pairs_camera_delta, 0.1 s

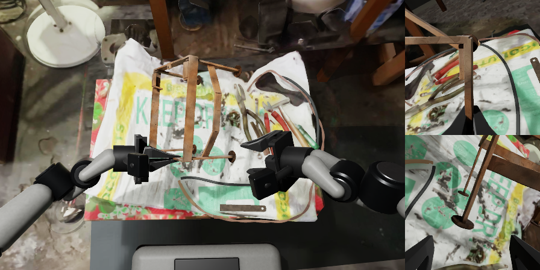R 99 49 612, -70 -1 72, -26 -93 -27, 58. L -62 52 655, 96 2 29, -3 100 6, 4. Camera 833, 0 -37 -93

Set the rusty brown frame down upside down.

R: position x=-9 y=+5 z=+4 rotation rx=-0.9 ry=-1.9 rz=+3.9 grip=-5 | L: position x=+4 y=-10 z=-2 rotation rx=+3.3 ry=+5.0 rz=+0.3 grip=-4
